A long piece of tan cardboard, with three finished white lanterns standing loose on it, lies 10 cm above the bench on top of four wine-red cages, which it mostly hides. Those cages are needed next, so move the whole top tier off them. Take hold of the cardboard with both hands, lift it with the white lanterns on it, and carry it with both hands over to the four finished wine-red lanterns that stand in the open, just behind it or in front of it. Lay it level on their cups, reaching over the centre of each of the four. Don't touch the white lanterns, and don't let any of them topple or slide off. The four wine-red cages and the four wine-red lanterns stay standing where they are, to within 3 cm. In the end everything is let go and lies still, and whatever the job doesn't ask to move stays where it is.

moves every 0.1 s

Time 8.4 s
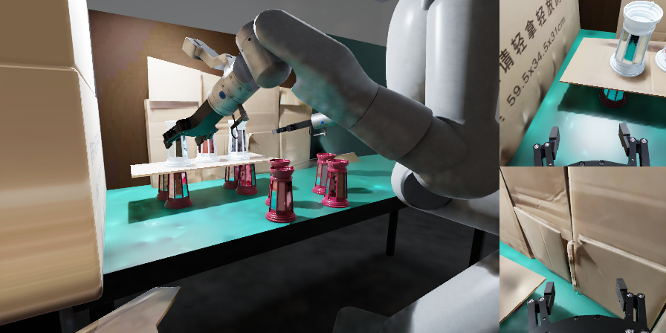C512 R523522522409525533534501594071e656516466 L462520398437555554566502575071e573519355

R499501499504498501500 L498501501498501503500
R498502498507496501500 L496503502497503506500
R497507496512494501500 L495507504495505510500
R495508495516492502500 L493509504493505513500
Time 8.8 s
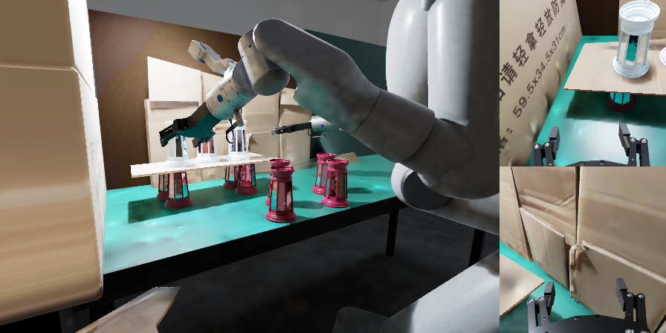C512 R522521521406517530528489595071e658515469 L459521399433550554569515571071e575519355

R495511493516491501500 L494511505493506514500
R496511494516491502500 L494511505493506514500
R496509494517491502500 L493511505493506513500
R495509495517491502500 L493510505493506513500
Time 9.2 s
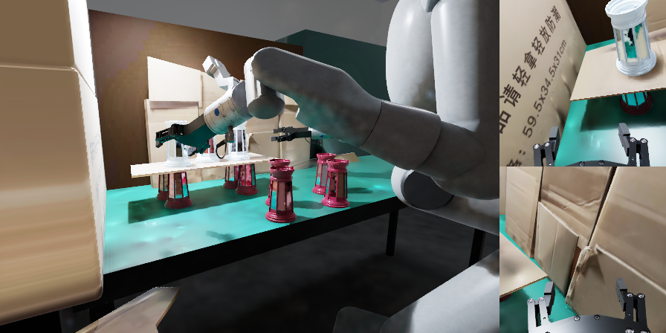C512 R520525518402507521517467593071e660513475 L456524401428541556569537562071e578519353

R494508495517491502500 L493510504492506514500e503497487
R494508495517491502500 L493511505492506514500e501497487
R494507495517491502500 L493511505492506514500
R495507496517491503500 L493510505493506514500
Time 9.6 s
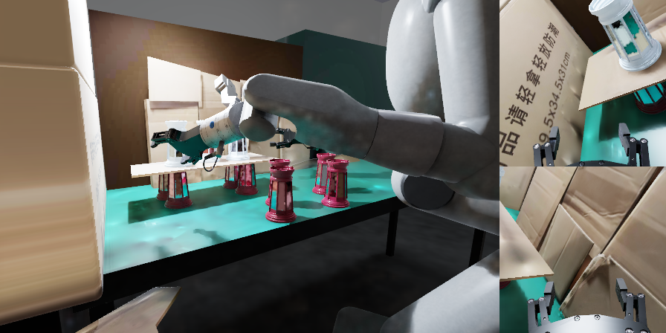C512 R518527515400499508507445583071e658513482 L452527403425531558563558551071e578518349

R495507496517492503500 L493510504493506513500
R494508496517492502500 L493511504492506513500
R494506495516491503500 L492509505492507514500
R494506496517491503500 L492508506493507515500
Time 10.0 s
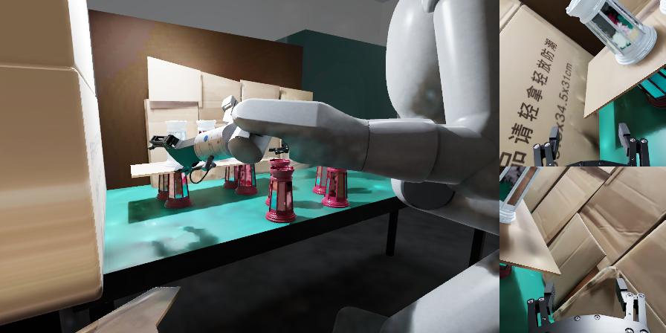C512 R516530513400495496501429570071e655512488 L450530405425523561555573540071e576518346

R494507496517492503500 L491508505493506515500
R494506496516492503500 L492509505492506514500
R494506496516492503500 L492508505492506514500
R493505496517491503500 L492508505493506514500
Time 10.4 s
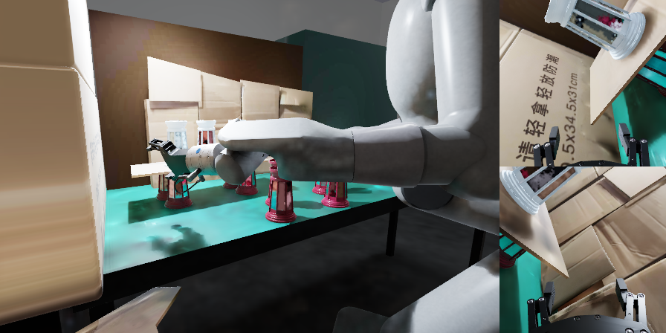C512 R514534510402493481497412548071e649512494 L446533407426513566538589525071e570516344

R493505495517491503500 L491508505493506514500
R493505496517492503500 L491508505493506514500
R494505496517492503500 L491507506493506514500
R495504496515492503500 L492507505493506513500
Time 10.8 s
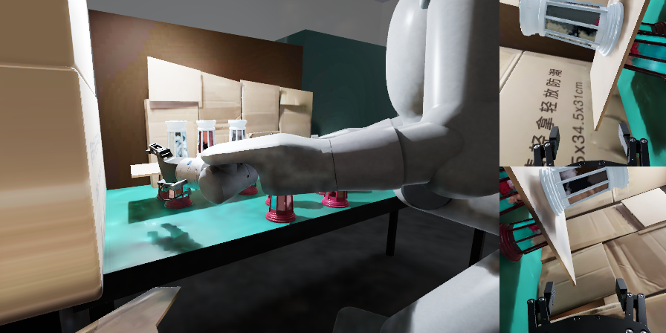C512 R512536507406495467497403525071e643511499 L443536409431505572520597512071e563514344

R496502498509495502500 L495504503496504508500
R496502499508496501500 L495504503497503506500
R497503497509496501500 L496504504496503507500
R497502498508496502500 L495503503496503507500
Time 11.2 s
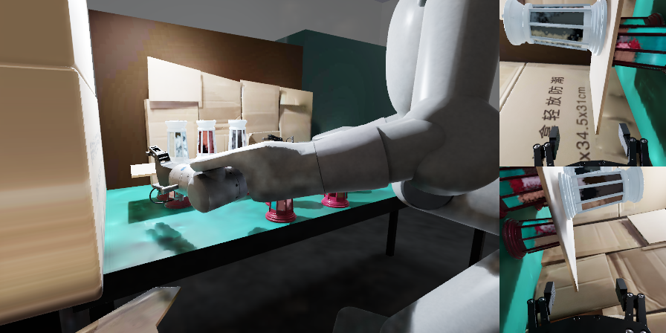C512 R511538505408497460498401512071e640510502 L441538410434502575509599506071e558513344

R497502498508496502500 L496503502497503507500
R497503498508496501500 L496503502497503507500
R497502498508496501500 L496504503496503507500
R498501500505497501500 L497502502497502504500
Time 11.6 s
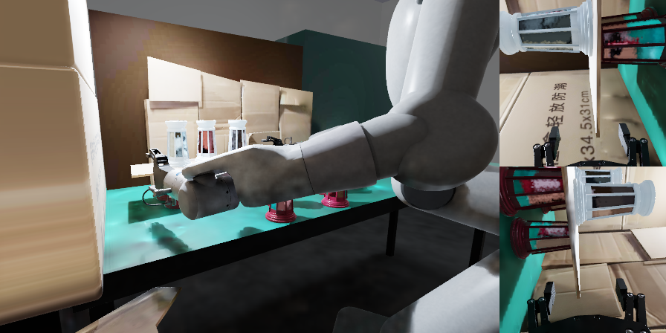C512 R510539504411500455500400502071e637509504 L440539410437499577500600501071e553511344

L498501501
hold
hold
hold
hold
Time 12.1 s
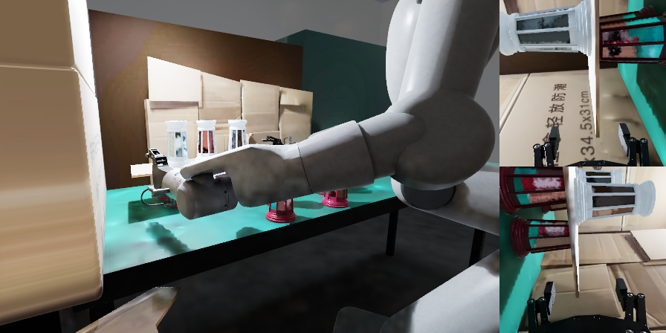C512 R510539504411500455500400501071e636509505 L439539411437500577499600500071e552511344

R494504497500500500465 L495504507500500500465
R487507493500500500465 L490507513500500500465
R482505491500500500476 L488505517501500500476
R483502492500500501494 L489503515501500500494
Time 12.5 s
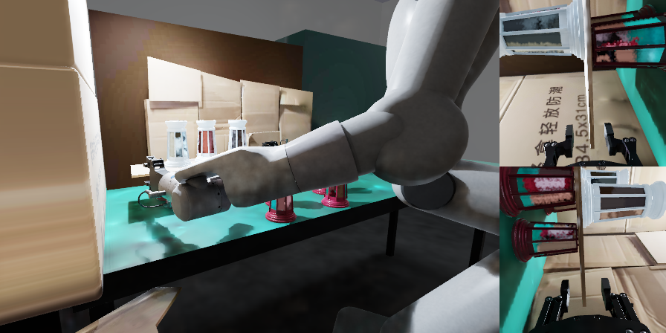C512 R505541502411500454500400500037e632510504 L436542415437500577499600500037e548510348

R486501493 L491502513
R488500494 L493501510
R490500495 L494500508
R492500496 L495500507
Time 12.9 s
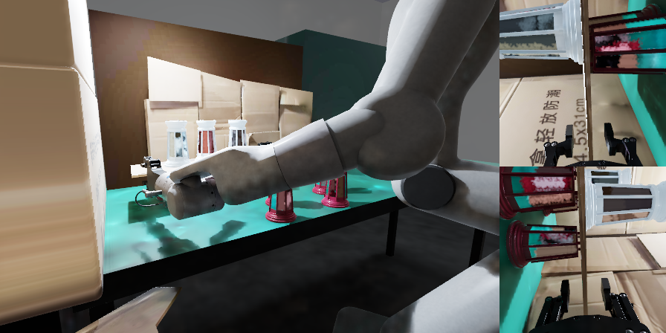C512 R501542500411500454500400500037e629510503 L433542419437500577500600500037e544509352

R493500496 L496500506
R494501496 L496500506
R494501496 L496500506
R494501497 L496499506
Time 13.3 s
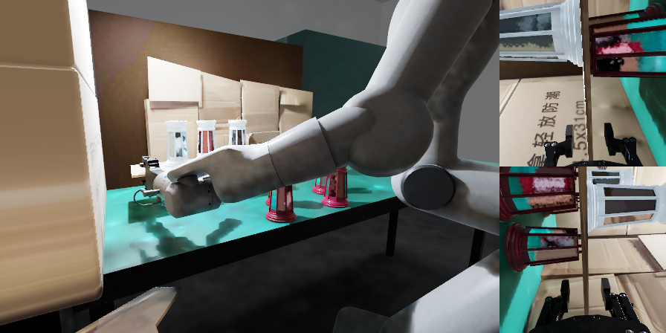C512 R499542499411500454500400500037e627511503 L431542420437499577500600500037e542508354

R495500497 L497500505
R497500498 L499500503
R498500499
hold
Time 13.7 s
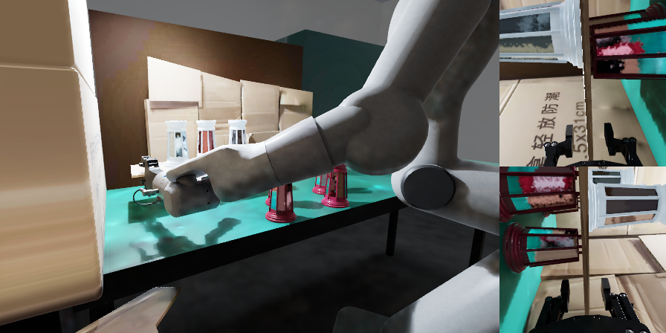C512 R498542499411500454500400500037e626511503 L431542421437499577499600500037e541508355

hold
R499500498
R499500498
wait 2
R500500499500500500464 L500500500500500500464
R500500499500500500463 L500500500500500500464
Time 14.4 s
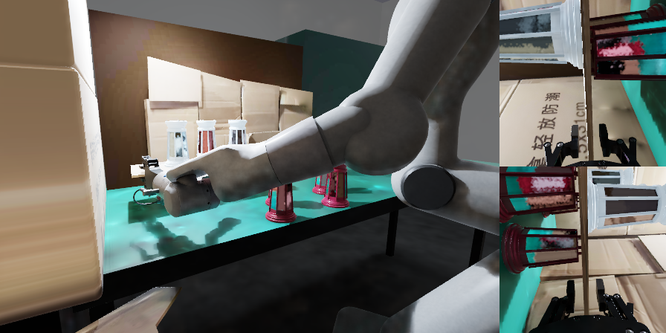C512 R498542498411500454500400500015e626511502 L431542422437499577499600500014e541508355

R500500500500500500476 L500500500500500500476
hold
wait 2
R500494500 L500493500
R500488500 L500488500
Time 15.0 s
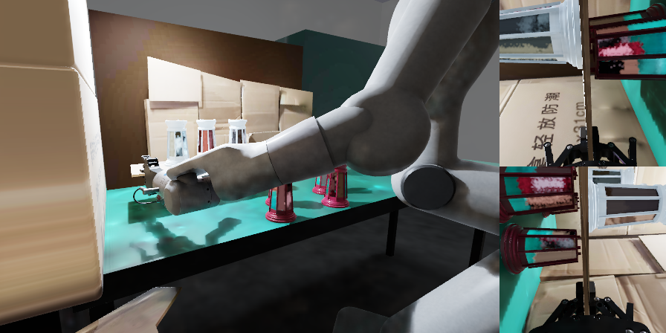C512 R498541498411500455500400500005e627511502 L431541422437500577500600500004e542508354

R500477500 L500477500
R501470500 L500470500
R501467500 L501465500
R501467500 L501466500
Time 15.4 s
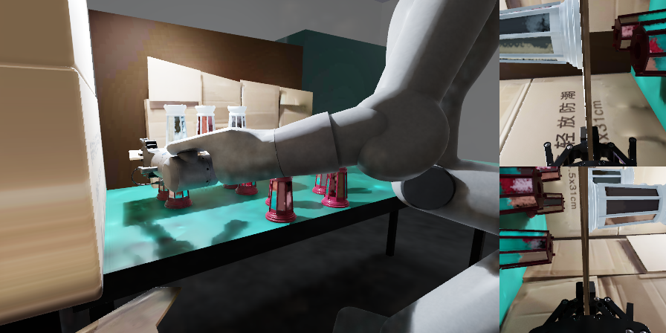C512 R498530498411500455500400500005e630510503 L430530422436500577500600500004e545509351

R501474500 L501473500
R501480500 L501480500
R501491500 L501490500
R501496500 L501495500
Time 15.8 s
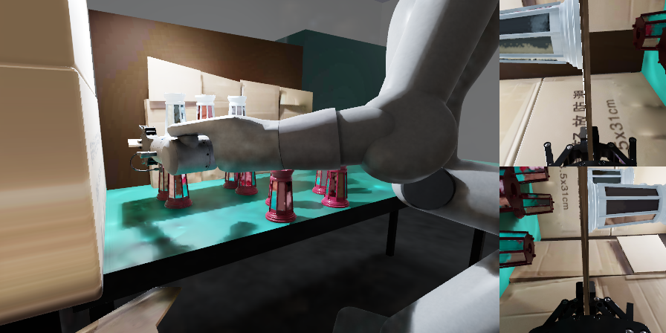C512 R498523498411500455500400500005e632510504 L430524421436500577500600500004e546510350

L501498500
L501498501
L501498501
L500498501
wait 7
R507500498 L507499498
R514500496 L514499496
